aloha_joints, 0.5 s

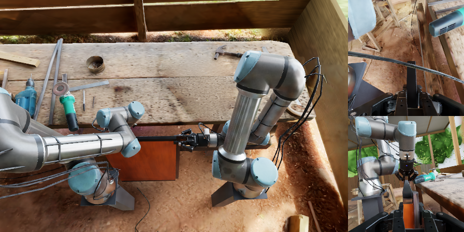R joints 75 -51 151 -94 -14 3, 227 -15 23, 3 100 3, 99 -2 -16, 29. L joints 31 -99 144 -101 -79 32, 232 337 38, -12 58 -80, 99 -2 -16, 20. Camera -194 25 1074, 47 -3 -88, -4 -100 1
[0.542, -1.721, 2.520, -1.756, -1.373, 0.551, 0.23, 1.305, -0.889, 2.629, -1.633, -0.238, 0.060, 0.33]

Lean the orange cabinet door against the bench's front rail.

[0.506, -1.610, 2.591, -1.935, -1.397, 0.524, 0.00, 1.289, -0.683, 2.626, -1.839, -0.254, 0.066, 0.00]
